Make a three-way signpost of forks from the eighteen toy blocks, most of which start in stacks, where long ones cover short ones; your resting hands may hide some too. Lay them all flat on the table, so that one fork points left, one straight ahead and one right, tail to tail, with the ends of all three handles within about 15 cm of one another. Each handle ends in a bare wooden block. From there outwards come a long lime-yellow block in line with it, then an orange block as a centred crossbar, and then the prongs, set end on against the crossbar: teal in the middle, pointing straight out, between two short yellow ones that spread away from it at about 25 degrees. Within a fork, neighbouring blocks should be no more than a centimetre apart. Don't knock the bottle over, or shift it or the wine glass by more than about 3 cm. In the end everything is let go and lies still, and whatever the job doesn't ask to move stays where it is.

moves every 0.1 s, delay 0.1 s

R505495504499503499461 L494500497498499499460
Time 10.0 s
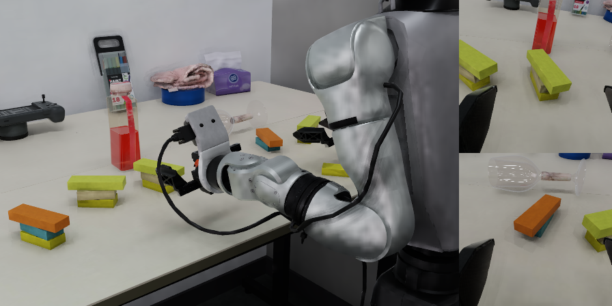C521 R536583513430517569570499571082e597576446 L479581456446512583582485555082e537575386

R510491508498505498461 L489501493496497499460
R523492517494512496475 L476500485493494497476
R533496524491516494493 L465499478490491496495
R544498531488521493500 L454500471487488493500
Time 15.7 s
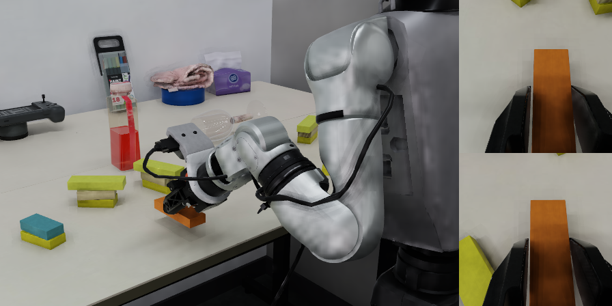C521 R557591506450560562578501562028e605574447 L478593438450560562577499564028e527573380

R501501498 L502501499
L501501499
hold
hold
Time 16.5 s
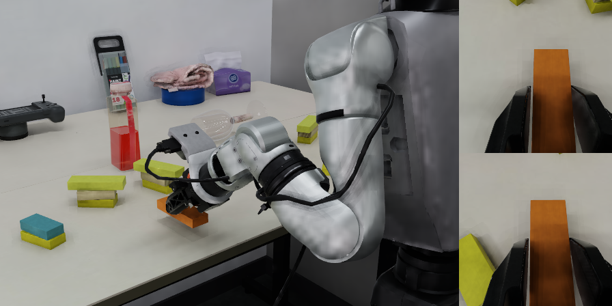C521 R557591505450560562578502562028e605574447 L479594438450561562577498564028e527572380

R499507501 L498506500
R499508501 L498506500
R500511501 L498509500
R501515501 L499512500
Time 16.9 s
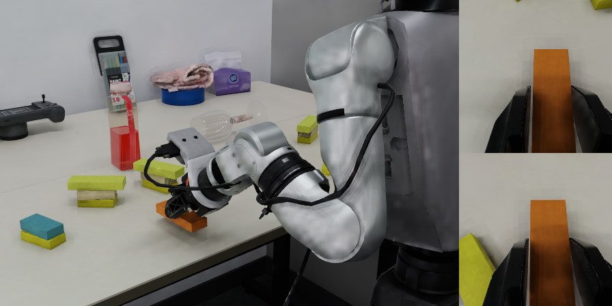C521 R557593505449560561578503562028e606574446 L478596437450561562577498564028e527572379

R501513501 L499511500
R500510501 L499509501
R500505501 L499504501
R500503501e504498503
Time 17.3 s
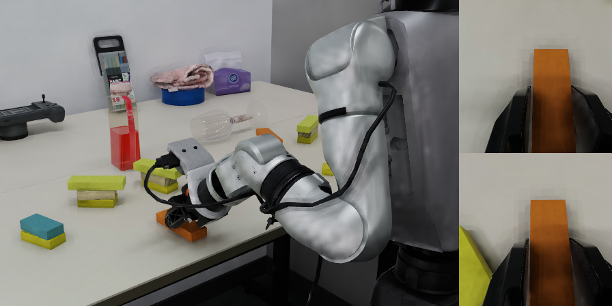C521 R557597505449560562578503562028e607573444 L478599438450561562577498564028e528572378

R501502501
hold
R499502499
hold
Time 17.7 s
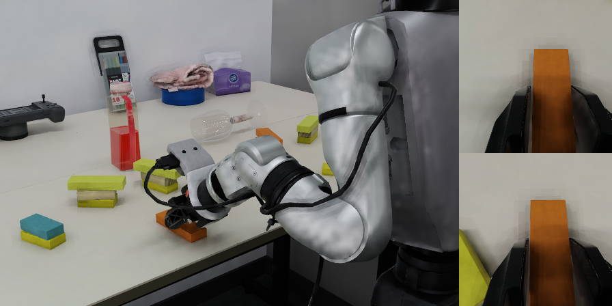C521 R557597506450560562579502562028e608573445 L478599438450561562577498564028e528572378

hold
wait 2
R500501500499500500514 L500500500499499500514
R500501500499500500513 L500500500499499500513
R500500500499500500510 L500500500500500500510
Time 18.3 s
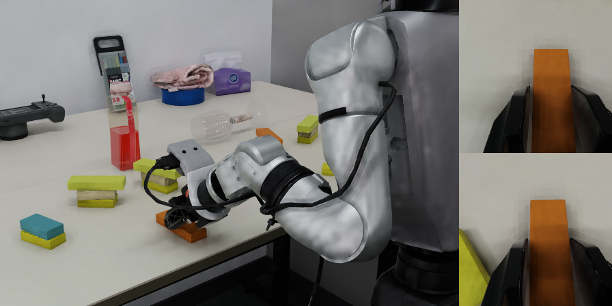C521 R557598505450561561578502562039e608573445 L478600437450562561577499564039e528572378

R500498501
R500498501
R500498500
hold
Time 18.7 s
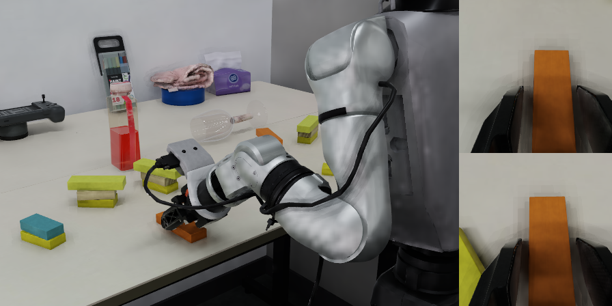C521 R557598506450561561579502562039e607573445 L478599438450561562577499564039e528572378

R500489500 L500491499
R500480500 L500481499
R494470503501502501500 L496470504500498500500
R489467506502504501500 L491465506500496500500
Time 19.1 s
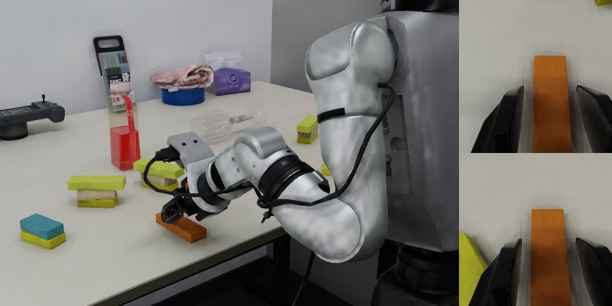C521 R556591507449559563579502562039e603574448 L477593438449560562577499564039e525573383

R477475512503508502500 L482471512499492499500
R469484518503512502500 L474480514497488498500
R457496524501515500500 L467489521497480497500
R451504529499517497500 L465494527499476495500
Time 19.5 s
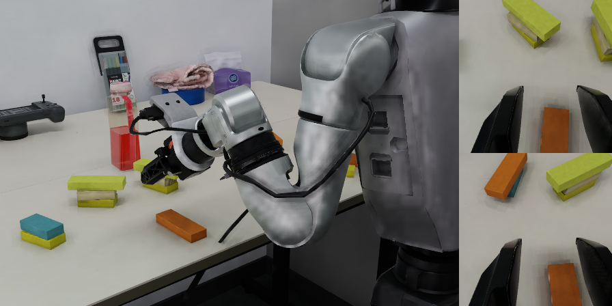C521 R544581514454553572586505551039e585576456 L467582445438559553566501575039e515574399

R447508529494517494500e435483520 L462499529500466496500
R448508529490518492500e435472522 L460504528498460498500
R455511523487514492500 L464508522497461499500
R465515518486512492500 L470508517497465500500
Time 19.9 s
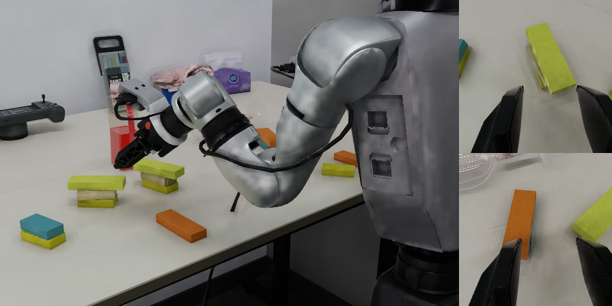C521 R525581525472561574594504533039e565570463 L453582455424561522527498596039e510571418

R478515511490508493500 L480506512498476501500
R484512506493505495500 L487504509498485502500
R490506502497502497500 L494500506499493502500
R493499501 L498496507
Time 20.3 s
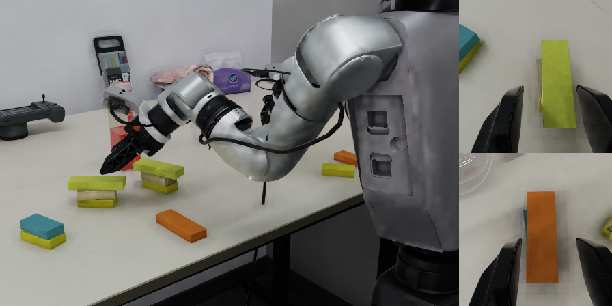C521 R520588528482571568597502524039e556563467 L447586457421562502503501600039e509567425

R495495500 L500494507
R494493500503498500500 L500493507
R494493500503498500500 L500492508
R493492500503498500500 L500493508
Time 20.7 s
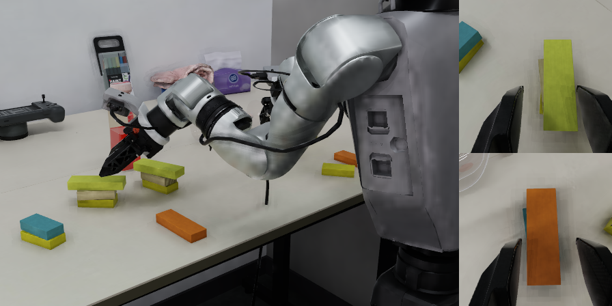C521 R520588529483572568597501523039e556562468 L447586457421562501502501600039e509567426

R494494500 L500495506
R496495500 L500497503
R498498499 L500498502
hold
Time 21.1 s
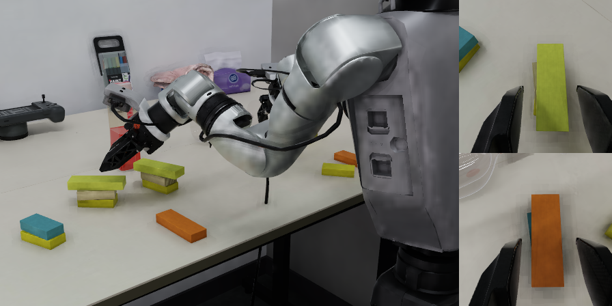C521 R519587529483570569597501524039e555562468 L447585458421561502503501600039e509566427

hold
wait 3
R499507505 L497501500
R498513510 L494502501
R498519511 L488507500
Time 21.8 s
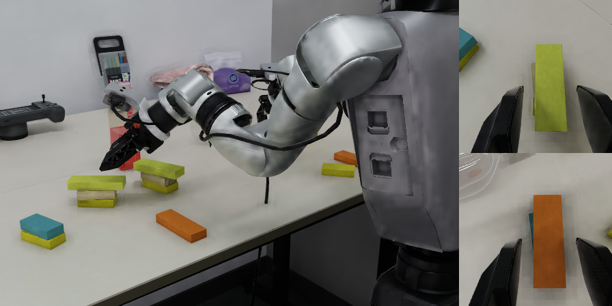C521 R518588530482570569597501525039e556562468 L447585459421561502504501600039e508566427

R499521511 L483512500
R499517506 L485517499
R501513504 L490520499
R501506502 L494516499
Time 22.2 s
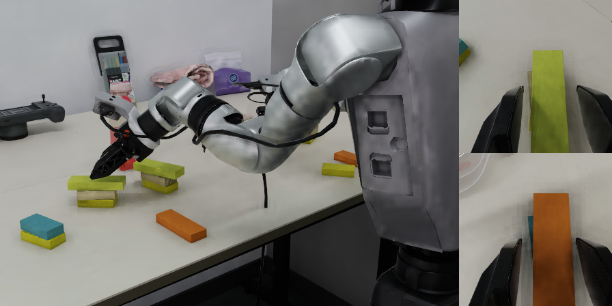C521 R517594532482570569597501525039e557561470 L443590459421561503504500600039e506565426

R503505501 L496512497
R504503501500501499460 L498507496500499500460
R504503501500501499460 L498504496500499500460
R504503501500501500472 L498502496499500500472
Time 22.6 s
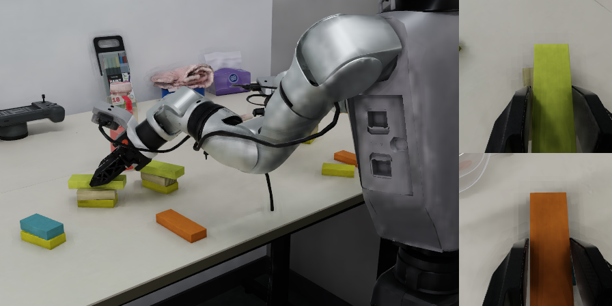C521 R517594532482570569597501525028e557561470 L442592460421561503504500600028e506565426

R503503501499501500472 L499502496499500500472
R503502501499500500472 L499502496499500500472
R503493500 L499492496
R502482500 L499482497
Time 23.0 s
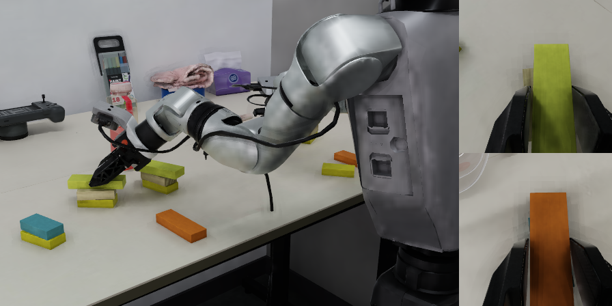C521 R518594532482570569597501525028e557561470 L442592459421561503504501600028e506565426

R499472498501497500490 L502480497500504500490
R494465495502492502490 L504481498501508500490
R491476488503483503490 L511487498501519500490
R488486482504476503490 L517492497501528499490
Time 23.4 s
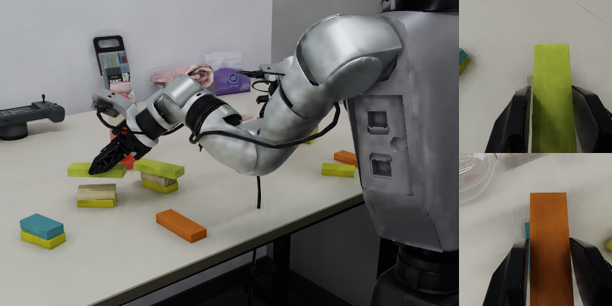C521 R518585531477569568595500532028e558562471 L444587458421561510514502599028e505566422

R485493476506469504490 L523494498501537500490
R481494471506464505490 L528494501502543500490
R479494469505461506490 L532496501502546499490
R478494466503460506490 L534496502502547498490
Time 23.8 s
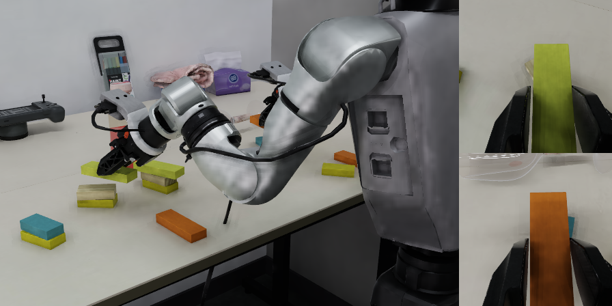C521 R515585523450564559576499565028e568566474 L451586455434561544558503582028e502567406

R479495465501461506490 L535490502502546498490
R480496465500461506490 L534484500503545498490
R482497466498462504490 L533485499504545498490
R484497467498462503490 L532490498504545498490
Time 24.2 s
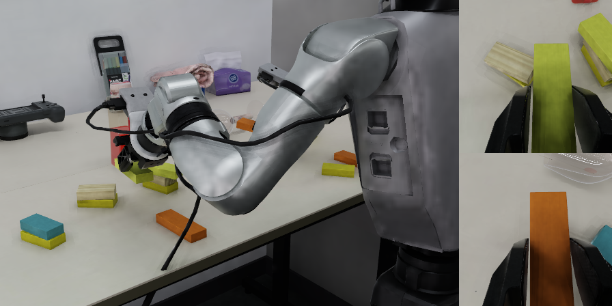C521 R509584511426561530537500593028e578563480 L463584454471563572593500537028e497559388

R486499468497463501490 L529493497504544499490
R486499470498463500490 L526494495503543500490
R488504472499464498490 L524495492503543500490
R490508475500465497490 L523496490502543501490
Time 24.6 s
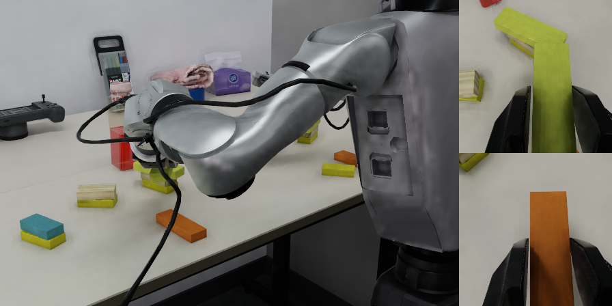C521 R504585498422562490490503599028e579557486 L476583453516561577598496482028e494550381

R491511477501466496490 L522501489502542501490
R491511479502467496490 L521506488501541502490
R493509482502472496490 L517520488501534501490
R495507487503477497490 L514531489500527501490
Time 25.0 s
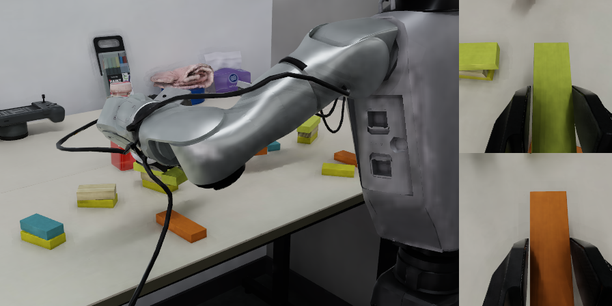C521 R501590488437567461450504587028e572552487 L486585450553560560576497435028e492551385

R496503493502485499490 L507528491500517501490
R496499497501491500490 L502519493500511501490
R497496501500497501490 L497507496501504501490e497498505
R496494502 L496501499e497495501
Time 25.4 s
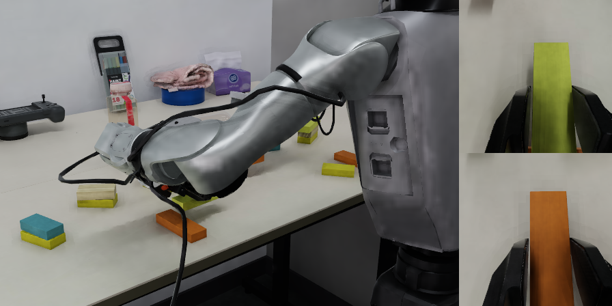C521 R502592485446570453437504578028e567551486 L490595447564561548562496422028e492555391

R496493503 L495497500502498500490
R496493503499501503490 L495495503503497499490
R495492502499501503490 L493494503503497500490
R495492502499501503490 L494494503503497500490
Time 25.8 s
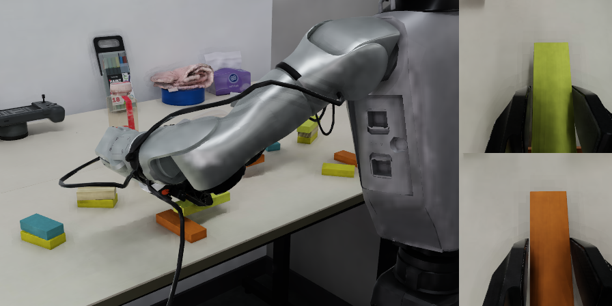C521 R502592485446570453437504578028e566551486 L490595447564561547562496421028e491554391

R496493502 L494494502502497500490
R497496501 L496496502
R498498501 L498498501
hold
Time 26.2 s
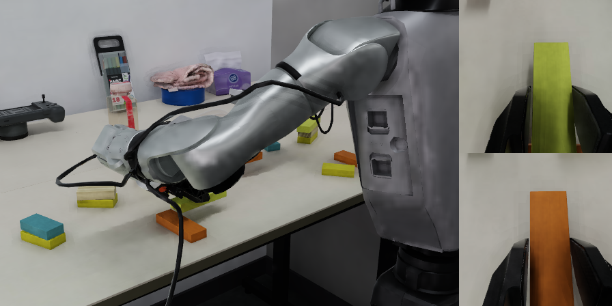C521 R501591485444569453438503578028e566551486 L488594448563560550563497423028e491554391

hold
hold
hold
R501502500 L504500499
R501503500501500499490 L508501499
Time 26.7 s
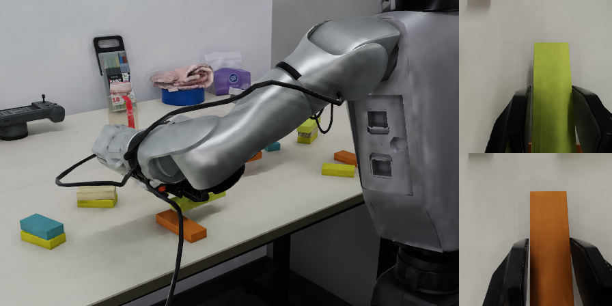C521 R501591485444568453438503578028e566550486 L489594448563560550564497423028e491554390

R501505501 L514503499499500501490
R502507501 L518504499499500502490
R502509501 L516505499
R502511500 L512506500
